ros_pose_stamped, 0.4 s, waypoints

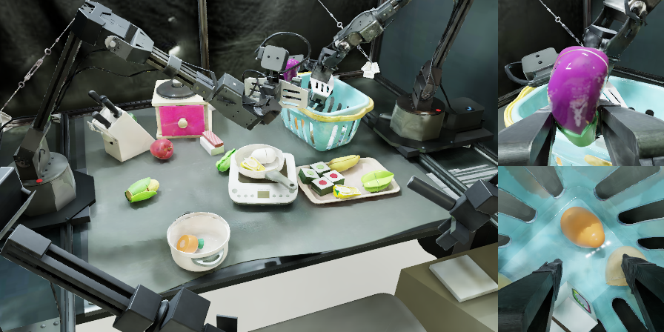R 151 -223 53, 24 26 -94, 87 -49 9, 44. L 53 -121 202, 71 -70 2, -70 -71 0, 23. Camera -880 302 635, 79 -27 -56, -32 -95 0
right_pose: {position: {x: 0.1514, y: -0.2226, z: 0.0528}, orientation: {x: -0.845, y: -0.505, z: -0.170, w: 0.050}}
right_gripper: {position: 0.0443}
left_pose: {position: {x: 0.0527, y: -0.1213, z: 0.2019}, orientation: {x: 0.648, y: -0.265, z: 0.661, w: 0.270}}
left_gripper: {position: 0.0234}

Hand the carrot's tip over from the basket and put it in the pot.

right_pose: {position: {x: 0.1542, y: -0.2153, z: 0.0557}, orientation: {x: -0.844, y: -0.502, z: -0.179, w: 0.055}}
right_gripper: {position: 0.0439}
left_pose: {position: {x: 0.0529, y: -0.1213, z: 0.2020}, orientation: {x: 0.648, y: -0.265, z: 0.661, w: 0.270}}
left_gripper: {position: 0.0088}
